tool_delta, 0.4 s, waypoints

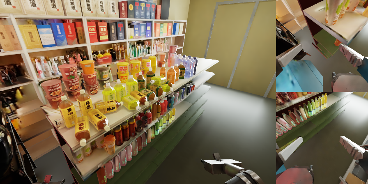R 407 690 486, -1 68 73, 100 -2 3, 78. L -454 764 418, -5 68 73, 100 2 5, 78. Base. Camera 604, 0 46 89, 100 0 0

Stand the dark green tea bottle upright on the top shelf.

R500500500 B517491516
